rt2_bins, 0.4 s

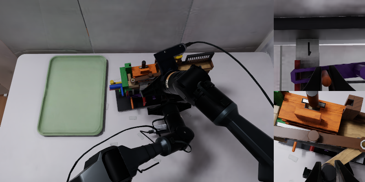R 371 -64 256, 45 20 -87, 40 -92 0, 13. L 403 -102 61, 86 13 -49, -15 99 0, 8. Camera 67 12 864, 41 -1 -91, -1 -100 0

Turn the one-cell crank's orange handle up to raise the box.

0 128 128 128 128 128 128 255 126 127 137 128 128 124 241
